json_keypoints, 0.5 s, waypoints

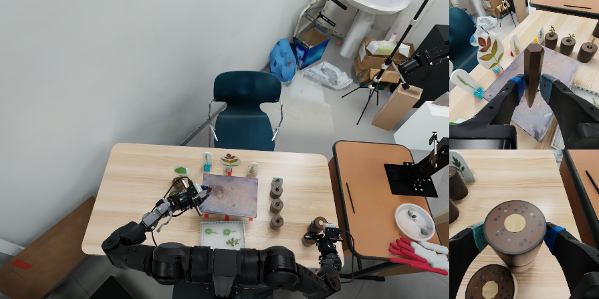R 252 -427 102, 92 -2 -40, -2 -100 0, 57. L 317 74 261, 54 -76 -36, -84 -53 -13, 17. Camera -124 15 1309, 52 0 -85, 4 -100 2
{"right": {"points": [142.5, -424.8, 150.3, 253.3, -388.4, 102.3, 251.7, -465.9, 102.5]}, "left": {"points": [252.5, 165.3, 303.4, 301.7, 63.8, 258.3, 332.9, 83.7, 263.1]}}

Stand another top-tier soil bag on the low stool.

{"right": {"points": [139.8, -414.3, 174.8, 249.4, -381.6, 126.6, 249.9, -445.4, 126.7]}, "left": {"points": [252.5, 165.1, 303.2, 308.8, 68.2, 259.3, 325.6, 78.9, 261.8]}}
